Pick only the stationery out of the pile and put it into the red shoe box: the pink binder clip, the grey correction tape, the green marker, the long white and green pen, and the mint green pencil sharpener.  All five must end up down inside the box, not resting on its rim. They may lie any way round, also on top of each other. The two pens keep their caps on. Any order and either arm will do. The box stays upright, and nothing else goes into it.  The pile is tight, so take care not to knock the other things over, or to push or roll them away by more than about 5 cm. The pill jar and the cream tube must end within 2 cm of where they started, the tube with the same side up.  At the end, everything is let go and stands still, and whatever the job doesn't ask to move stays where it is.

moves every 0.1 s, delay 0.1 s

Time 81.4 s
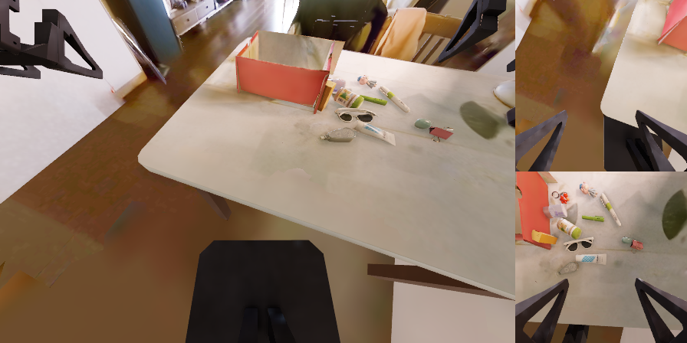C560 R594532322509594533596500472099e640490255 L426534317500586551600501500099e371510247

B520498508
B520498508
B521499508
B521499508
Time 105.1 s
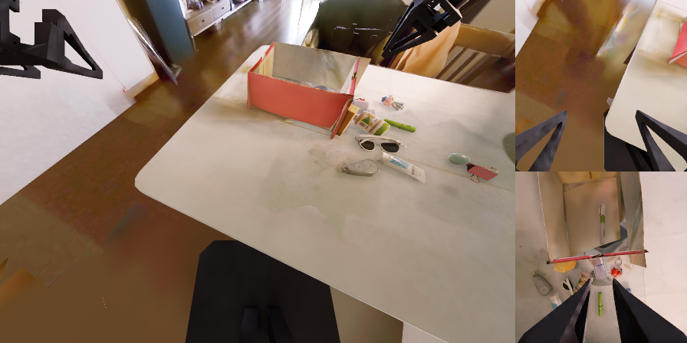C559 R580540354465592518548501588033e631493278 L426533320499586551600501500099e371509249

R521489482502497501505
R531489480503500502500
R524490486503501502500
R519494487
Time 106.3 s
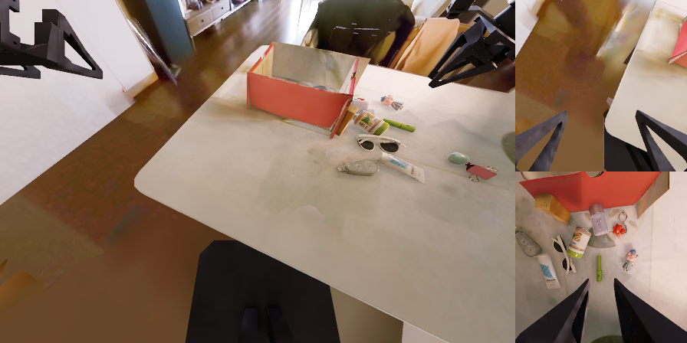C559 R604549341476596513546500589036e639495265 L426533320499586551600501500099e371509249

R503518494498499496505
R502520494497499496500
R500515494498499498500e498497502
R499512496499499498500e498495501
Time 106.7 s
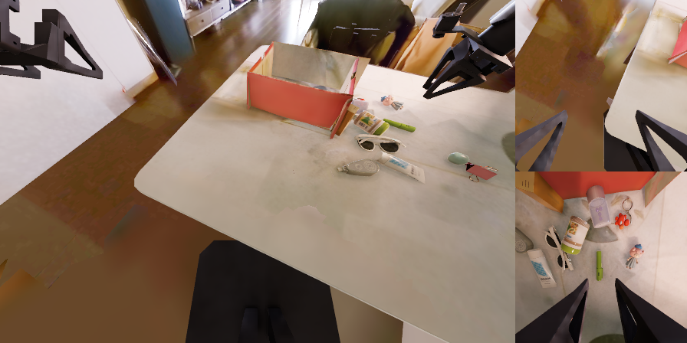C559 R605557340479597510546501589039e639496266 L426533320499586551600501500099e371509249

R500506496499499497500
R496498501501498498500
R496499501501498498500
R496502500
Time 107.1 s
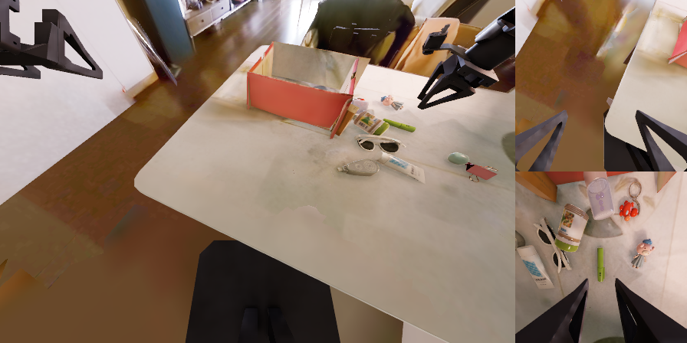C559 R607560339483598507547501588039e639496267 L426533320499586551600501500099e371509249

R497504499501498498500
R497501498
R495500498
R495499498
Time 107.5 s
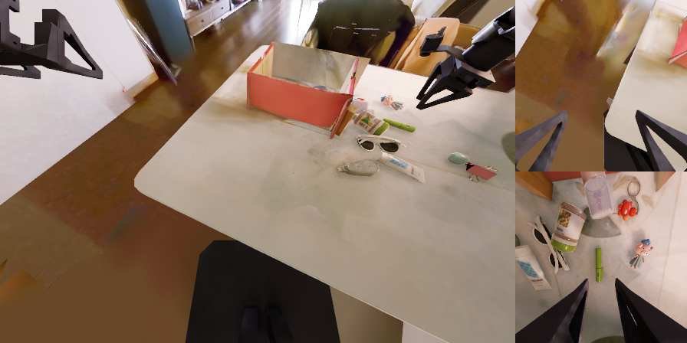C559 R607561339485598509546500589039e639496267 L426533320499586551600501500099e371509249

R496499498
R496499498
R496499498
R496499498
R496499498
R498499499
hold
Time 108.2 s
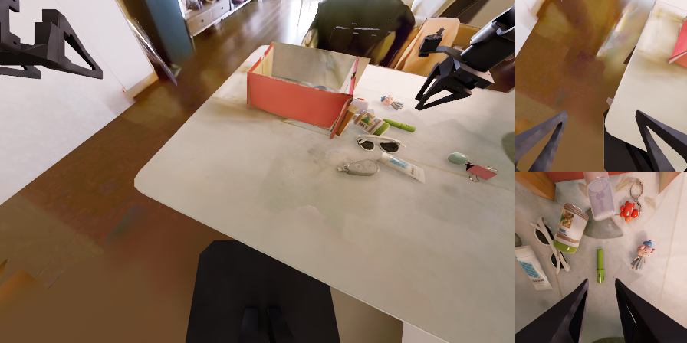C559 R606561339484598508545500589039e639496267 L426533320499586551600501500099e371509249

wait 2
R497508500
R494517500
R493527497
R494530497
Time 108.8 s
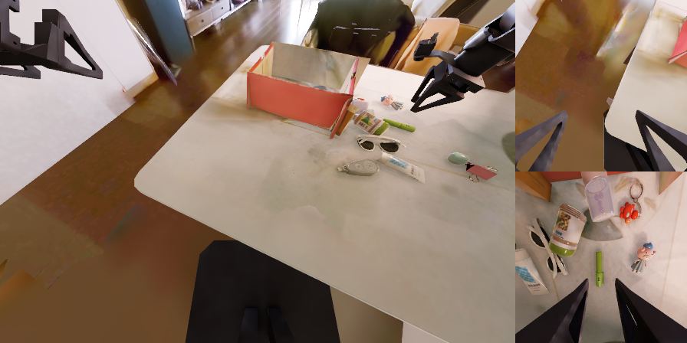C559 R605567339485598510546498589039e639497268 L426533320499586551600501500099e371509249

R495522497
R497518498
R498516499
R498516499
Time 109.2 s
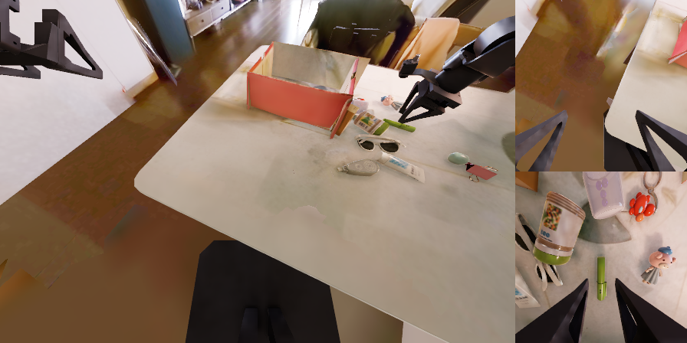C559 R604573339484598509545499589039e638500269 L426533320499586551600501500099e371509249

R499513500
R500511500
R501510500
R501510500
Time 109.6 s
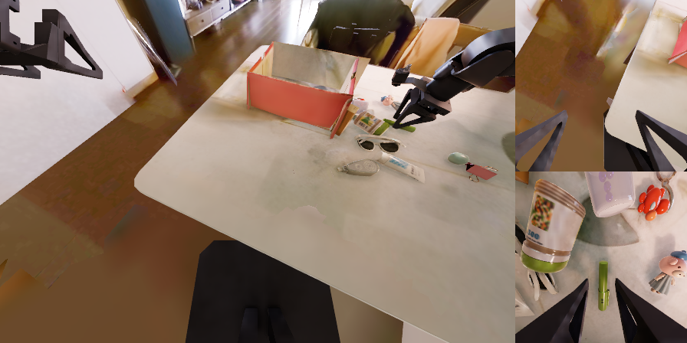C559 R604577339484598509545499590039e638501270 L426533320499586551600501500099e371509249

R500509500
R501504500
R501499500
hold
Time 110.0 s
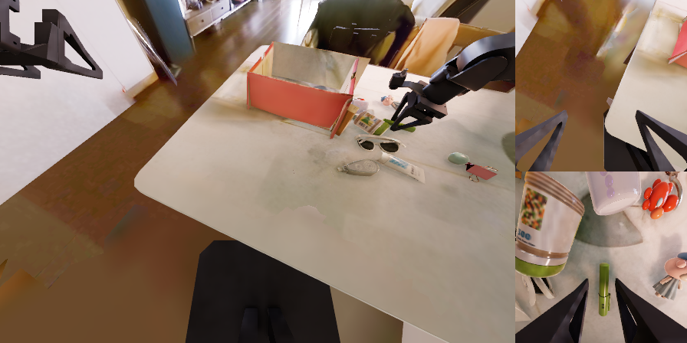C559 R604578338485598509545499589039e638501271 L426533320499586551600501500099e371509249

R500499502
R501499502
R501499502
R501499502
R500499502
R500499502
hold
R500499502
R500499502
R500499502
R501499501
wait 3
R501499501500501500461
R501499501500501501461
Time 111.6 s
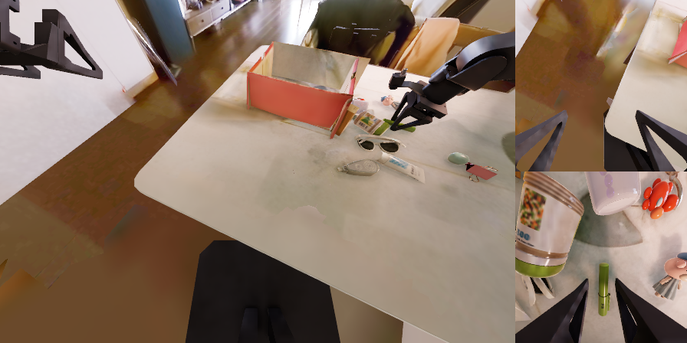C559 R604578338485598508545500589024e638501271 L426533320499586551600501500099e371509249

R501500500500500500476
R501500500500500500487
R500500500500500500487
R501500500500500500487
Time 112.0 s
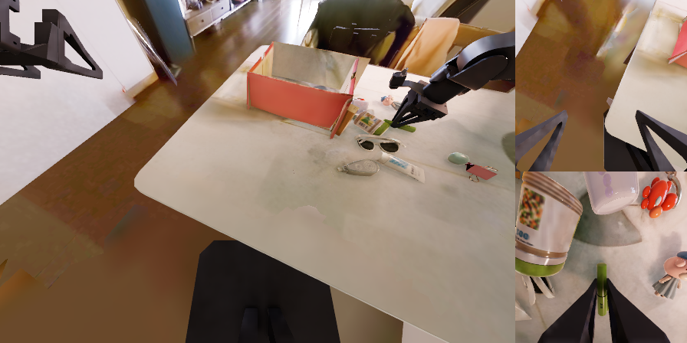C559 R604578339484598508545500589014e638501271 L426533320499586551600501500099e371509249

R500487500
R500474500
R499456504503499502490
R497445504504497504490
R492444507507497508490
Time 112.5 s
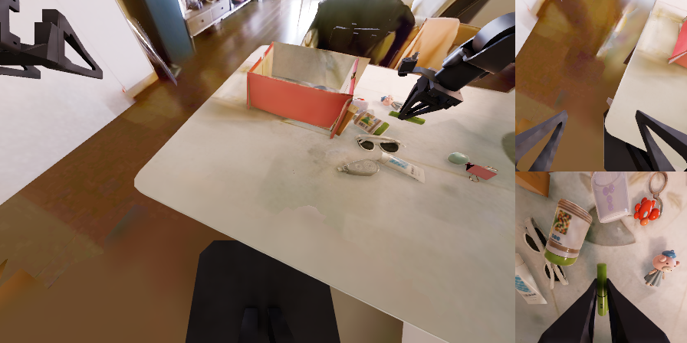C559 R602565338482598506542503591014e638497269 L426533320499586551600501500099e371509249

R488444511509499513490
R480448514508499512490
R473453518507499510490
R467465517505497506490e491494513
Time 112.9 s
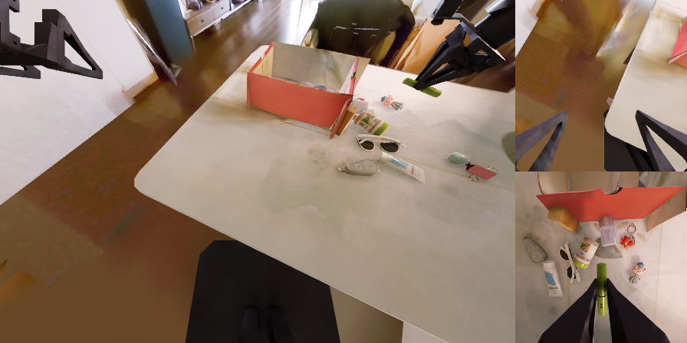C559 R592545343464592513540502592014e636492270 L426533320499586551600501500099e371509249

R466475517504496502490e488494518
R466480515502497502490
R481490509
R479492510501498501490
